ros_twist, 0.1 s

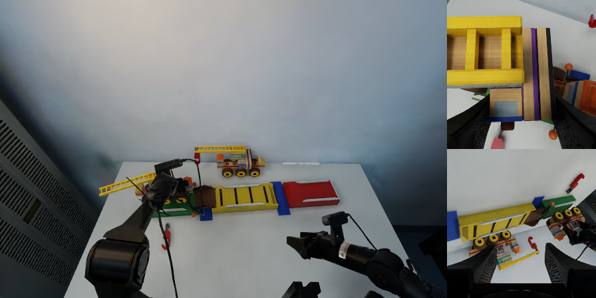R 166 -124 212, 53 60 -60, -40 80 45, 54. L 377 302 146, 48 20 -85, 36 -93 -1, 63. Camera -112 80 872, 70 2 -72, 1 -100 -1

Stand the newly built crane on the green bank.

right_twist: {linear: {x: 0.000, y: 0.000, z: 0.000}, angular: {x: 0.00, y: 0.00, z: 0.00}}
right_gripper: {position: 0.053}
left_twist: {linear: {x: -0.006, y: -0.009, z: -0.021}, angular: {x: -0.02, y: 0.01, z: 0.00}}
left_gripper: {position: 0.023}
